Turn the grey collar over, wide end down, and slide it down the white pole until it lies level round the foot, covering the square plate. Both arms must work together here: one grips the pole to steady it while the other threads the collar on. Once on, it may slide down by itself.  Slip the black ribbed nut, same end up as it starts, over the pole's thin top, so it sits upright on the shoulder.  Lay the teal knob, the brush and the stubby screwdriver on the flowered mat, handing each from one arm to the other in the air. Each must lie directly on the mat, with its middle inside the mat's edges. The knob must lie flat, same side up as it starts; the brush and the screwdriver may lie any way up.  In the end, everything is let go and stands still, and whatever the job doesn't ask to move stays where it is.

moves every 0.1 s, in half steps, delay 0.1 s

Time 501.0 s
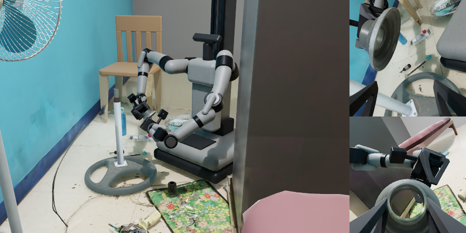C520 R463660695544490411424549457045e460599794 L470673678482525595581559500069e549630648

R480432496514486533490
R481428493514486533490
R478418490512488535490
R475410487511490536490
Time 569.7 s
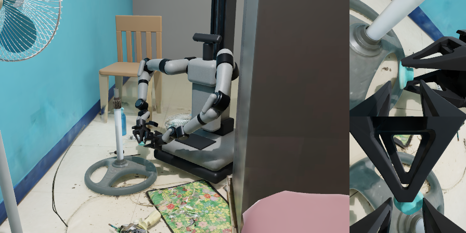C520 R455708695507569428445443439036e459616794 L458706694417536542502427569035e555628648

L482506510
L484506509
L485506508
L485506508
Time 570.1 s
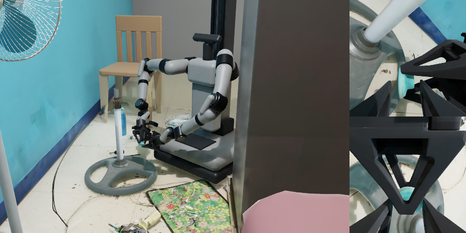C520 R455708695507569428445443439036e459616794 L455707696417536542503427569035e553630649

L487506506
L491506502
L497504500
hold
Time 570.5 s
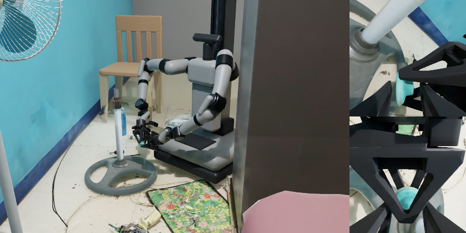C520 R455708695507569428445443439036e459616794 L453707697417536542503427568035e552631650

hold
hold
hold
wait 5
L499500501500500500465
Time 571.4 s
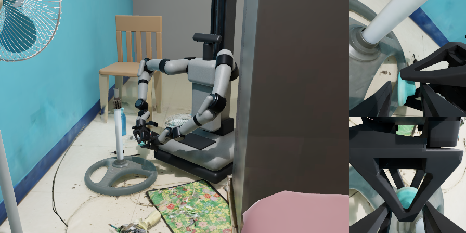C520 R455708695507569428445443439036e459616794 L453708697417537542502427568035e552631650

L499500501500500500465
L501502499499500499479
R504498499 L501502499499500499484
R504498499 L503502497499500499484
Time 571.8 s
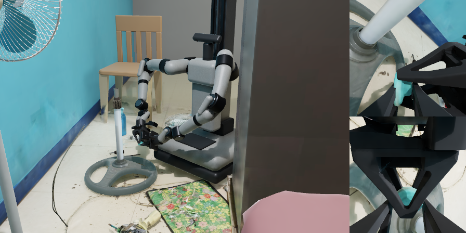C520 R454709696506570429445443439036e459616794 L452707698417536542502427568017e551631650

L503502497499500499484
L503502497
L503502497
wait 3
R500500500500498500520
R500500500500498500520
R501500499500500500519
hold
R496502501
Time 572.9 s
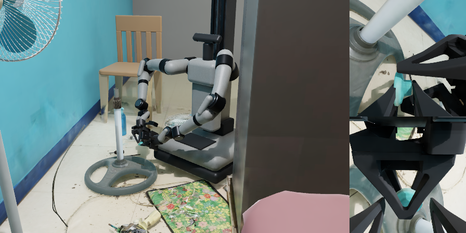C520 R455708695507569428445443439055e459615794 L453708698417537542502427568017e551631650

R496502501
R497502503
R494478527
R493454552
R491466543
R492490518
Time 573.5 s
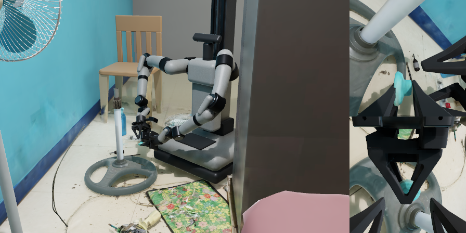C520 R454703701507570428445443439055e459608794 L453708698417537542502427568017e551631650

hold
hold
hold
hold
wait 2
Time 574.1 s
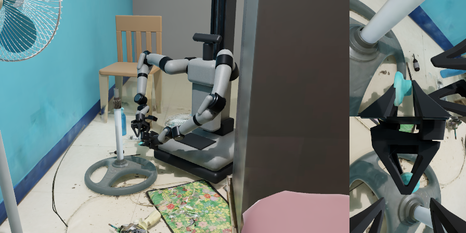C520 R453702702506570429446443439055e459604794 L453708698417537542502427568017e551631650

hold
L500500500499502501490e500500500
L501496499495508507490e501496499
L503492495487518512490e500492497
L508494488479526516490e502486493
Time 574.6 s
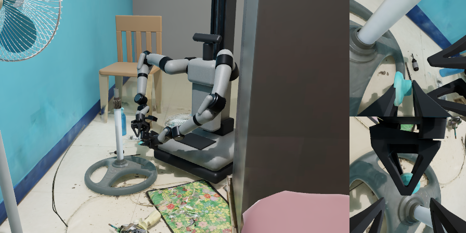C520 R453702702506570429445443439055e459605794 L453707698418536544507429570017e551631650

L512496484477532516490e502482493
L521498481472540517490e500478492
L528504477468546515490e502474490
L539512468464548511490e502472490
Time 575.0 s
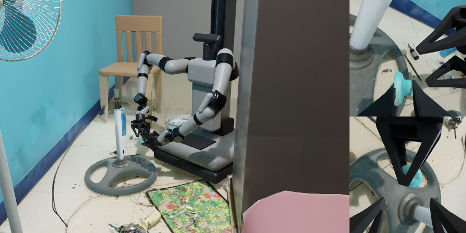C520 R453702702506570429445443439055e459605794 L456706696427535559533443575017e552627649

L549520462463550507490e505470490
L558526451462552502490e503470492
L563534438462550497490e503470492
L566536427462548491490e503472492
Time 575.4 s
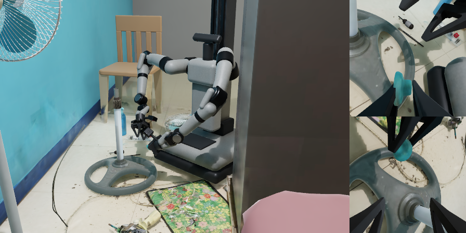C520 R453702702506570429445443439055e459605794 L468711689450550571563464569017e552622647

L566534421462544488490e503474495
L562528417467538487490e503474495
L558522418471530486490e503478495
L549518426474524486490e503480497
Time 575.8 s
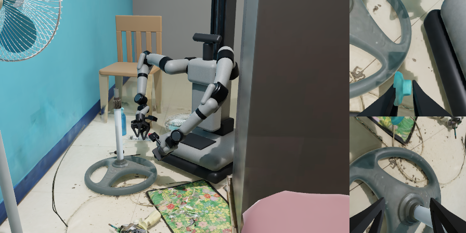C520 R453702702506570429445443439055e459605794 L481718675477570568579473555017e553617646

L537510442479518489490e503486497
L520504466489510494490e501492499
L507500483e500496500
L500502494
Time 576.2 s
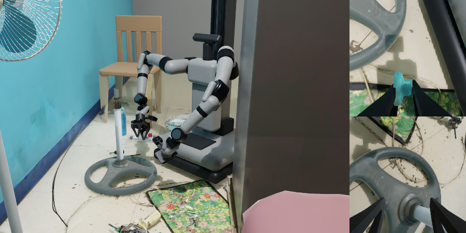C520 R453702702506570429445443439055e459605794 L488720666488578562583473549017e553614645

hold
hold
hold
L501502499e500500500
L506506500497504500490e500502500
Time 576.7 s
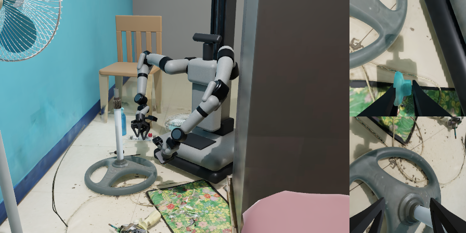C520 R453702702506570429445443439055e459605794 L488720665489578561583473550017e553614645

L510510499494508500490e500502500
L511512501493512501490e499504501
L514516501493518501490e499506501
L520522501491522502490e499510501
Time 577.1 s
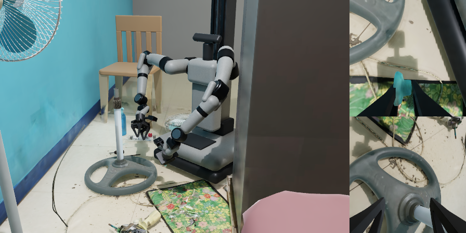C520 R453702702506570429445443439055e459605794 L490721663492581558586476546017e553614645

L525528501490524501490e499512501
L525528501487526501490e499512501
L528530499486530502490e499514501
L531532499486534502490e499514501
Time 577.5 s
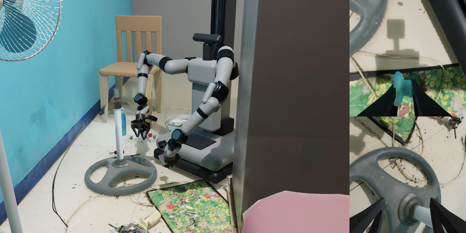C520 R453702702506570429445443439055e459605794 L496727661502586550593480532017e553616646

L531534496486538502490e497516503
L534536496484540501490e496518504
L534536491483542499490e498518504
L538536485483544499490e498518504
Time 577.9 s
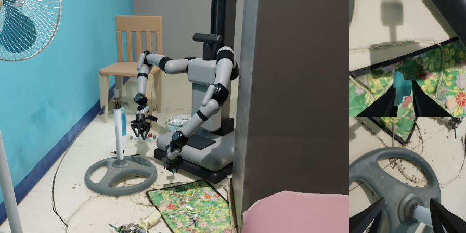C520 R453702702506570429445443439055e459605794 L503733659513592537598483508017e553619646

L538536485485544498490e498520504
L534536481482546498490e497518505
L534534478482548498490e497520505
L530532476482550498490e497520505
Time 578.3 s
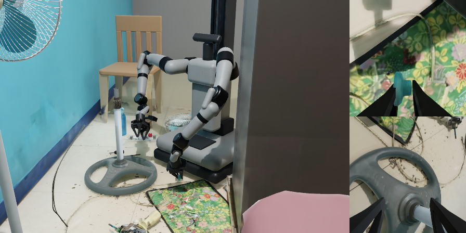C520 R453702702506570429445443439055e459605794 L510740654524595518596480478017e553622647

L530532470480550496490e498520507
L527530467482548495490e498520507
L523526469482548495490e498520507
L520524466481548493490e498520507
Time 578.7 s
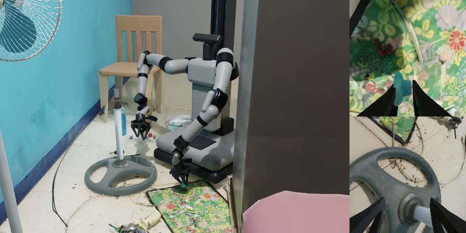C520 R453702702506570429445443439055e459605794 L517746646529596495582472450017e553625648

L515520465481548493490e498520507
L510518467481548493490e498520507
L505516463481546493490e498518507
L501512462481544493490e498518507
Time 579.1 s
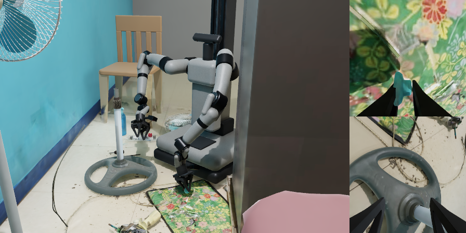C520 R453702702506570429445443439055e459605794 L520750637528591471559460430017e553629649

L498510464481542493490e498518507
L492506467481540493490e498516507
L489504470481538493490e498516507
L486502472481536493490e498516507
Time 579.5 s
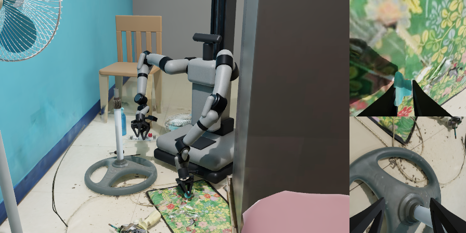C520 R453702702506570429445443439055e459605794 L519751629520584450534446423017e553632650

L483500475482534495490e500514506
L481498479483530496490e500512506
L481496482486528496490e500510506
L481496485486526496490e500510506
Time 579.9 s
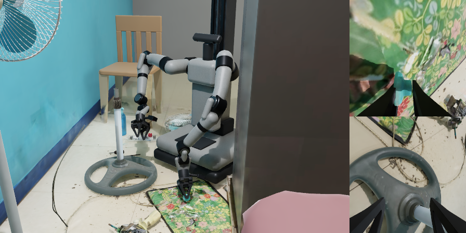C520 R453702702506570429445443439055e459605794 L517750622510576436514435425017e553634651

L484498488489522497490e500510506
L486500494492518497490e498510504
L490498495492512497490e498508504
L490498498494510500490e498506504
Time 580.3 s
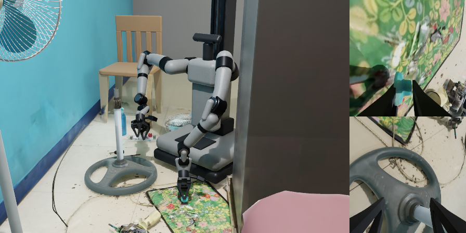C520 R453702702506570429445443439055e459605794 L514749619502570429501429430017e553636652

L491500502497506500490e497504503
L494502503e497502503
L497502505
L498502504
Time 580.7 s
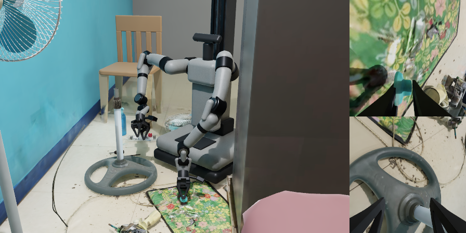C520 R453702702506570429445443439055e459605794 L513749618500568427499427432017e553636652

L500504506
L500504506
L500504506
L500502506
L500502506
L498502504
L498502504
L498502504
L498502504
L498502504
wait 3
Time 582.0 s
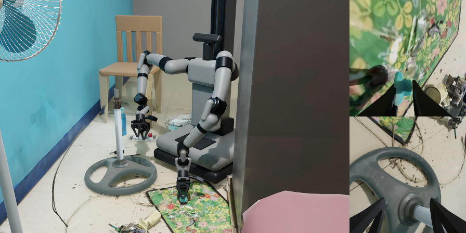C520 R453702702506570429445443439055e459605794 L512749619499569427499427431017e553636652

hold
R497504503501498501500e500502500
R491518514505496506500e500504500
R480536532512492513500e500508500
R469556549519486521500e501514501
R460574569524484527500e501518501
R450580580528482531500e501520501
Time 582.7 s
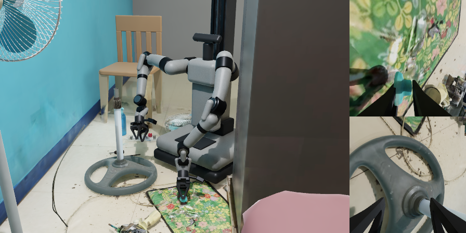C520 R450709708503575434456442431055e459606795 L513749619499569427499427431017e553636652

R447586593535480533500e503522503
R442586603536478535500e503524503
R438584610538476536500e503526503
R438582620541476533500e504526502
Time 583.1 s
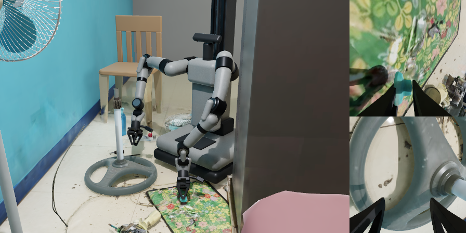C520 R439725726492588453480452415055e459610795 L513749619499569427499427431017e553636652

R437570618541476533500e504526502
R440560616539476532500e505524503
R446552610538476530500e505524503
R451542604535478527500e505522503
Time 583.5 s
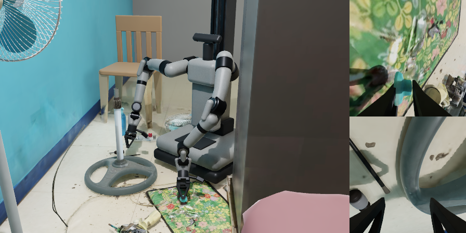C520 R426738748477594475505475403055e460615796 L513749619499569427499427431017e553636652

R456530588530480524500e504518502
R466524576525484518500e504516502
R476518557519488512500e504512502
R484510536512494508500e501508501
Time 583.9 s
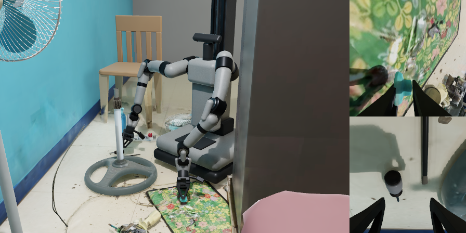C520 R418743764465593488521495402055e461618796 L513749619499569427499427431017e553636652

R493506519507498505500e501504501
R495502510
R497502508
R495500507
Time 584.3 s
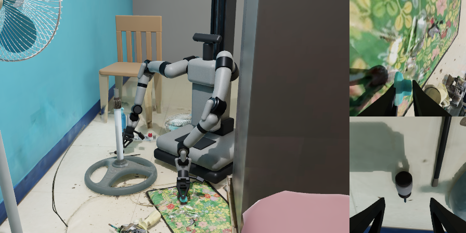C520 R418744767464593491522499403055e461619796 L513749619499569427499427431017e553636652

R495502507
R495502507
R495500507
R495500507
R494500508
R494500508
R494500508
R495500507
R495500507
R495500507
R495500507
R495500507
R494500505
R494498505
R496498504
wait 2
R494510503 L500508500
R491518502 L500516500
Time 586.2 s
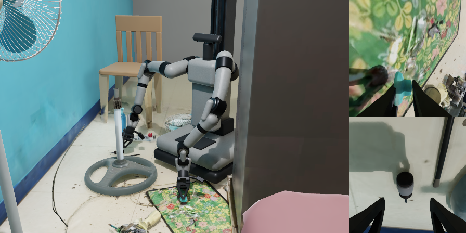C520 R417745767463592491522499403055e461620796 L513749619499568427499427432017e552637652

R494524503 L500520500
R501524499 L497518503
R500522500 L496516504
R499518499 L494512503
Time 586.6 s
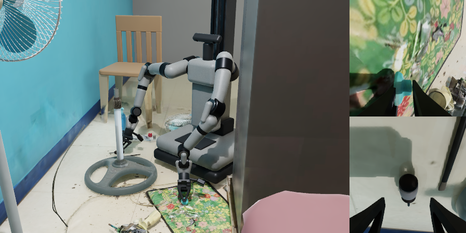C520 R415748768462592492522500402055e462624796 L514753618500568427497427432017e551639654

R500518500 L494512503
R501516499 L493510501
R503510500 L493506501
R501508499 L494504503
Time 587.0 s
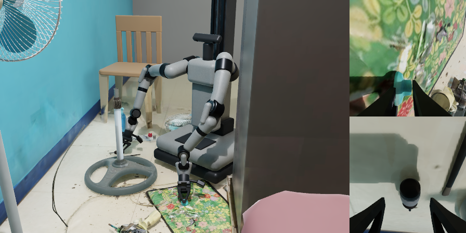C520 R414751768462592492522501402055e463627796 L514754618500567426497426433017e551641655

R499510499 L496504504
R500512497 L496504504
R502512496 L496504504
R503512497 L497504505
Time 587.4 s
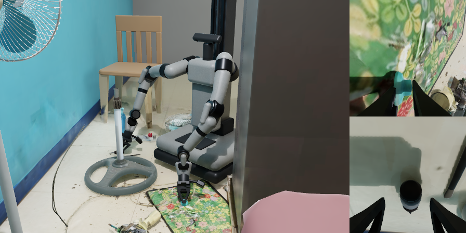C520 R413752768462592493522501402055e463629796 L513754618500567426497426433017e550641656

R500512497 L497504505
R500512497 L497504505
R502512496 L497504505
R502510496 L497504505
